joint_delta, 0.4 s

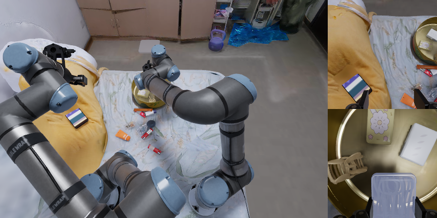R joints -58 -117 -89 -59 85 -47, 646 -25 140, 11 -3 -99, 98 -19 11, 56. L joints -44 -53 -110 -85 71 40, 372 323 467, 48 3 -88, 4 -100 -1, 65. Camera -133 -48 1048, 55 0 -83, 1 -100 0

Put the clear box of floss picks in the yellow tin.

R491471496535502481460 L500500500500500500501
